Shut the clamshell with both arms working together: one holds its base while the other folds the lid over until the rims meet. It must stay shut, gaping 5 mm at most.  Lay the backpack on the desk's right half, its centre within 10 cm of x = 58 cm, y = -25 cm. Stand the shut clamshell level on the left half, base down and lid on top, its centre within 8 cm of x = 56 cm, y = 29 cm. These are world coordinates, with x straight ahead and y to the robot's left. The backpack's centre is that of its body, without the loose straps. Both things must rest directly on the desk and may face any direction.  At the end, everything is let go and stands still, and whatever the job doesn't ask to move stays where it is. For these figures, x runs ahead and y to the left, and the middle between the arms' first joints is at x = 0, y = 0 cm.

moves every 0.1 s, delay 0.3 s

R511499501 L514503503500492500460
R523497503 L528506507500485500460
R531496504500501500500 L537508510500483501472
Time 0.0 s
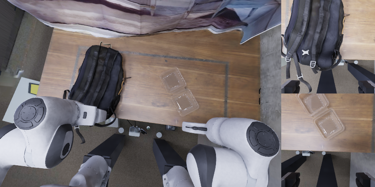C582 R562649233500600498599500489078e549561120 L439648249502600500599498489079e424561135

R529497504 L534508511499483501494
R526498504500501500500 L532506510500483500509
R527497504 L533506509500482500500
R528497504500501500500 L533507509500482500500
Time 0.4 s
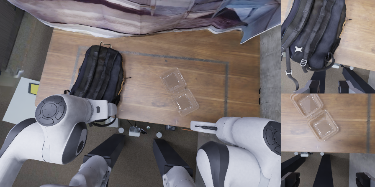C582 R571647233500600499599500488078e549561121 L450650251502600500599498510029e427559140

R528497504 L533507509499483500500
R527497504500501500500 L533507510500483500500
R528497504 L533507509500483501500
R528497504500501499500 L533508509500483501500
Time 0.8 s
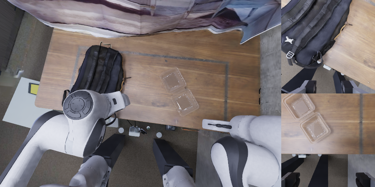C582 R582646235500600499599500486078e549559125 L463653254501600500593498536033e431557148

R528498504 L533508508499482500500
R527498504 L533508508500482500500
R528497504500501500500 L533508506500482500500
R528497504 L533509505500483501500
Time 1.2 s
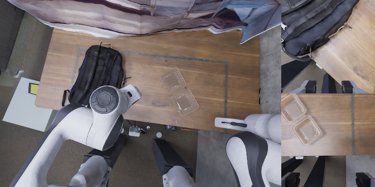C582 R594645236500600499599500484078e551558130 L477656258501600500580499559033e435556157

R528497504500501500500 L533510505500483501500
R527498504 L533510505501483501500
R528497504500501500500 L533510503501483500500
R528497503 L533510502502484500500
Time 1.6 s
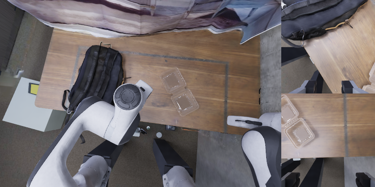C582 R605644237500600499598500482078e553556135 L491660259500600500562500579033e438555166

R528497503 L533510501504485500500
R528497504500501500500 L533511500504486500500
R527497504 L532512499504486500500
R527497504500501501500 L532512498504486500500
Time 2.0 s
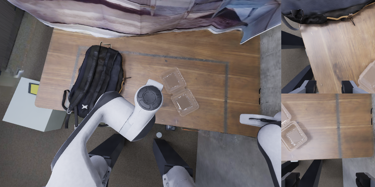C582 R616643238500600500598500481078e556556141 L505664260500600502540498592033e441556176

R527497504 L533512497504486501500
R527497504500501500500 L533512496504486501500
R527497504 L532512496504486500500
R527497504500501500500 L531513496504486500500
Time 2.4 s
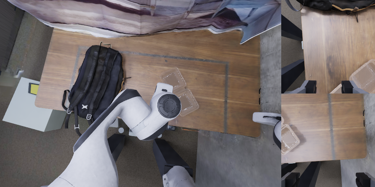C582 R628641239500600500598500479078e559555147 L518669258499600508519492598033e444558185

R528497504 L531513495504486500500
R516499503 L532512495504486501500
R504500501 L531512495504486501500
R498500500 L532512496505487500500
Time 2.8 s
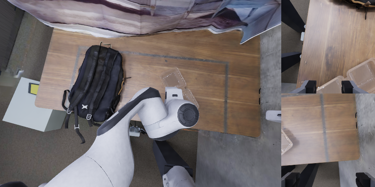C582 R639640241501600500597500478078e562555153 L532674256497599513498487599033e448562194

L532514495505487500500
L530515496504486501500
L530515496504485501500
L530517497505488501500
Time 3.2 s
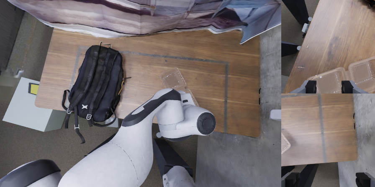C582 R641640241500600500598500478078e563556156 L545679253494598518478482596033e456568201

L529519496505491501500
L528520496505495502500
L528520498506499503500e532520495
L525520498506500503500e531519491
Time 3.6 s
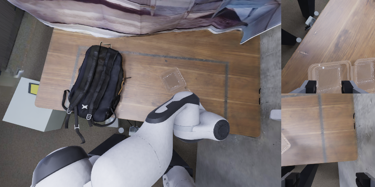C582 R642640241500600500597500478078e563556156 L557686250490597522460476588033e466575205

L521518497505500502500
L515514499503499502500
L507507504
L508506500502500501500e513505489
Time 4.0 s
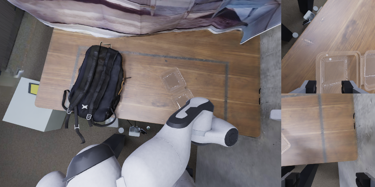C582 R642640241500600500597500478078e563556156 L568694247486595529459468585033e478583204

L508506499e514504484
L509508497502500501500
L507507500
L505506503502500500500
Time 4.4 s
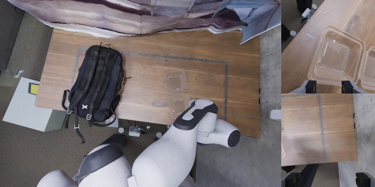C582 R642640241500600500597500478078e563556156 L571698248484593532459464584033e482587203

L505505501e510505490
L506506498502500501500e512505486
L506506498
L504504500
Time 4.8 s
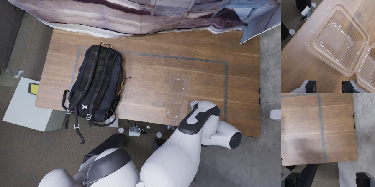C582 R642640241500600500597500478078e563556156 L574700248483592534459462583033e487589199

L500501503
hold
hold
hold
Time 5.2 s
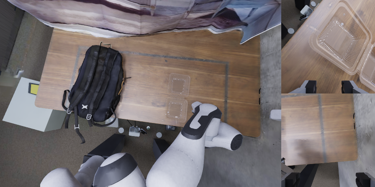C582 R642640241500600500597500478078e563556156 L576702247482592536460460582033e489591196

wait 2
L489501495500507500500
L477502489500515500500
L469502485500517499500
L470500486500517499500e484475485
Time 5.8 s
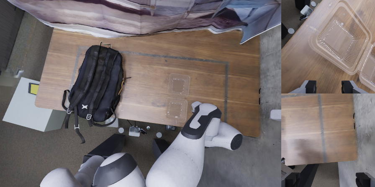C582 R642640241500600500597500478078e563556156 L575702247483592536462460583033e489590196

L473501488501517499500e488480484
L472502485501516499500
L471502485500517500500
L471500488500517500500
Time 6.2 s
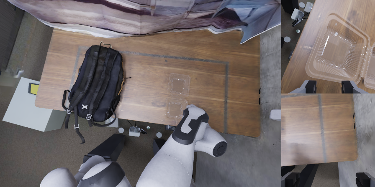C582 R642640241500600500597500478078e563556156 L564703241492592538483461591033e482581193

L474502490500516499500
L476506490500515499500
L487517499500508499500e508505495
L497524508e520515497
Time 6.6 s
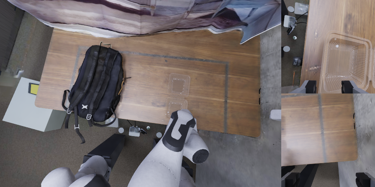C582 R642640241500600500597500478078e563556156 L553703236502592539507461592033e477575190

L506528511
L505527511
L502517510501500500495
L501511506501500500495
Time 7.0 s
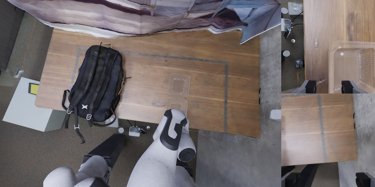C582 R642640241500600500597500478078e563556156 L548711236506592538515461591033e479577189

L502505501500500500494e508505493
L501502500500500500494e506503493
L501500499500501500494
L500500500500500500494
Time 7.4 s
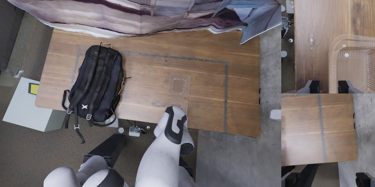C582 R642640241500600500597500478078e563556156 L549717239506592539515461591025e485583191

L499500501500500500494
L500500500500500500494
L500500499500500500496
L500500500500500500495
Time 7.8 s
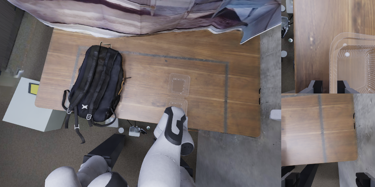C582 R642640241500600500597500478078e563556156 L549718239506592539515461591010e486583189

hold
hold
hold
L500491500
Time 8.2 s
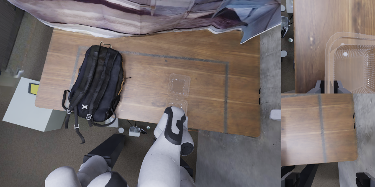C582 R642640241500600500597500478078e563556156 L549718239506592539515461591002e485583189

L500482500
L499466500
L498458499
L498474498
L499494498
L500508498
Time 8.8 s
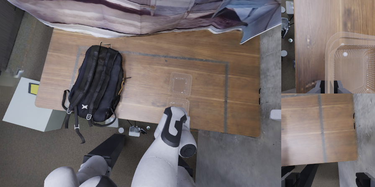C582 R642640241500600500597500478078e563556156 L549708240507592539515460590002e481578189

L503503500
L502497501
hold
hold
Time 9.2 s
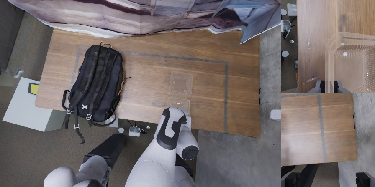C582 R642640241500600500597500478078e563556156 L549704239506592539516461591002e477574188

hold
hold
hold
R486502504 L489496508
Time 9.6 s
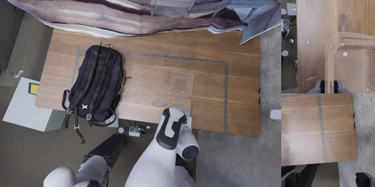C582 R642640241500600500597500478078e563556156 L549704239506592539515461591002e476574188

R472504508 L479492517501500500500
R462505510 L472489523
R466505508 L474490521
R468506507 L476492519501500499500
R467506508 L476491520
R466505508 L474490520
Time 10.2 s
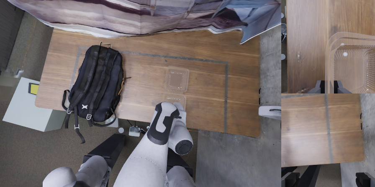C582 R630641245499600500598501478078e561555153 L540701246506592540515460590002e472571190

R468505508 L474490520
R468505508 L474491519501500500500
R467506509 L475492519
R466505508 L475492518501500499500
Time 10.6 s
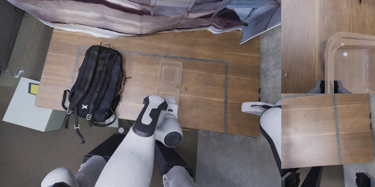C582 R616644249499600500598501478078e559555150 L530697255506591540514459590002e466568191

R466505508 L473492519
R467505508 L471493518501500500500
R467506509 L472493517
R467506509 L474493516
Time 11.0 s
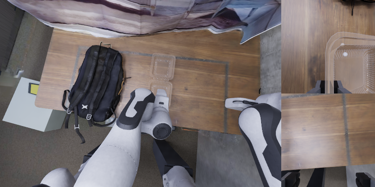C582 R603646253500600499598500478078e557555149 L519693264506591542514458590002e461566193

R467505509 L472494516
R467505509 L470495516
R467506509 L471495515501501499500
R467507509 L471496514
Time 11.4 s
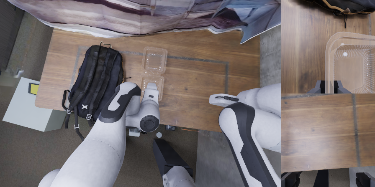C582 R589648257500600500598500478078e555555150 L507690271506590542513457589002e455564194

R467506509 L471497514
R468505509 L470497514499502500500
R467506509 L470496514
R468506510 L469497512
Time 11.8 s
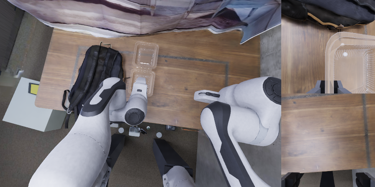C582 R574650261500600500598500478078e554555151 L494688278506590543514456589002e450563196

R467506510 L470498512
R468505510 L471498511
R467505510 L470498511500501500500
R467506510 L469498510
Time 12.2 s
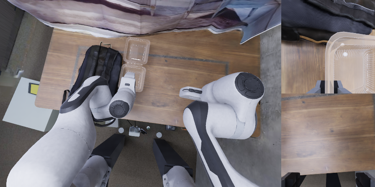C582 R561653265500600500598500478078e553555155 L481687284507590542515457589002e445563198

R467506510 L469498510500501499500
R468506510 L469498509
R468506510 L469498509500502499500
R468507509 L469499508
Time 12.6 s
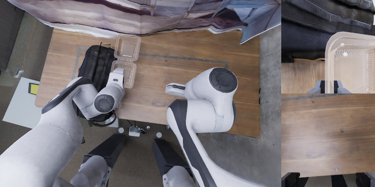C582 R546655269500600500598500478078e551555160 L468686289507590542516457589002e439562199

R467508509 L469499508
R468508509 L469499507
R468508510 L469499507
R468508510 L468500506500501500500
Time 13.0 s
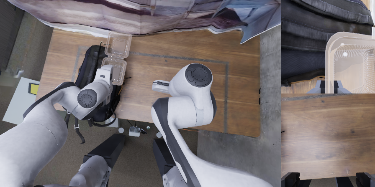C582 R533658273500600500598500478078e549556166 L454685293508590542517457589002e431562201

R468508510 L469500506
R468508509 L469500507500502500500
R469509509 L469500507
R468509509 L468500507
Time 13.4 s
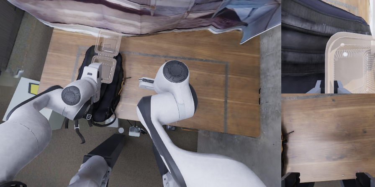C582 R519661276500600499598500478078e547558173 L439685295508590542517457588002e422563201

R468510510 L469500505500502499500
R468510509 L469499505
R469510509 L467499505
R469510509 L468499505500501500500
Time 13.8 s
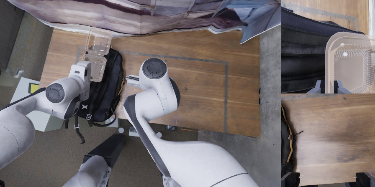C582 R505665280500600499598500478078e544561181 L425685298508590542519457588002e411564200

R469510509 L470499505
R468511509 L468500505500502499500
R468511509 L467500504
R468510509 L466500504e480507493
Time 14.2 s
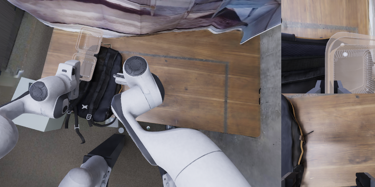C582 R492670283500600499598500478078e540565189 L411685299509590542520457588002e401566197

R469510508 L468499504500501500500e486506494
R469510508 L471499504
R469511509 L467499504500502500500
R468512509 L464500503
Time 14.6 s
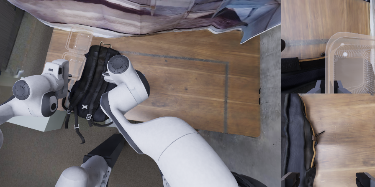C582 R478675287500600500598500478078e535571196 L397685300510590542522457588002e391569194

R469512509 L467500504
R469512508 L468499504
R470513508 L467499504500502499500
R470515508 L465499503
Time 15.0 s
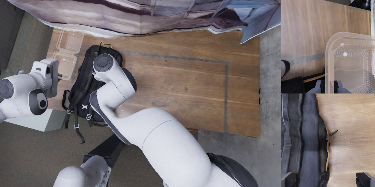C582 R465680290500600499598500478078e529578203 L383685301511590541523457587002e383573191

R470516508 L466500504e485511495
R483509506 L481499503e495504500
R487508504 L497499503
R487508504 L503499502
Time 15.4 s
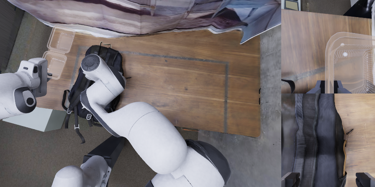C582 R452687293500600499598500478078e522587208 L368685302512590541524457587002e376577188

R482512504
R488508503
R494504503
R494503502
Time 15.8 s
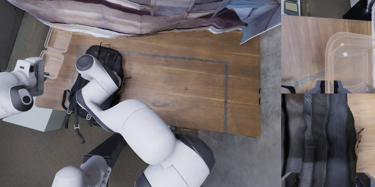C582 R445691294500600499598500478078e518593211 L366685303512590541525457587002e375578188

R492507501
R493507501
R495504502
R495503502
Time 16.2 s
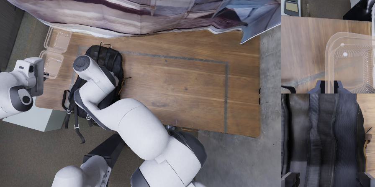C582 R442694295500600499598500478078e515597212 L365685303512590541525457587002e375578188

R494504501
R494504501
R497501501
R499499501
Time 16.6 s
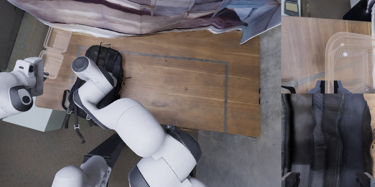C582 R439697295500600499598500478078e514600213 L365685303512590541524457587002e375578188

hold
hold
hold
R499511500500502500500
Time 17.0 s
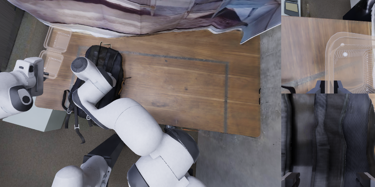C582 R438698296500600500598500478078e513602214 L365685303512590541524457587002e375578188

R499523499
R498526500
R499518501
R499506501
R500506501
R500505501501501500460
